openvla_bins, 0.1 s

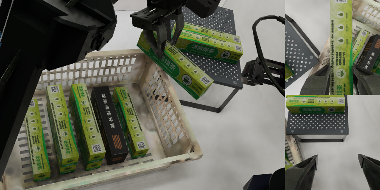R 250 -31 672, -16 -4 99, 96 21 16, 69. L 48 -100 694, 7 80 60, -66 48 -57, 26. Camera 713, 26 -56 -78

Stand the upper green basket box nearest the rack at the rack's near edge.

128 128 128 128 128 128 255 133 125 131 131 120 117 0
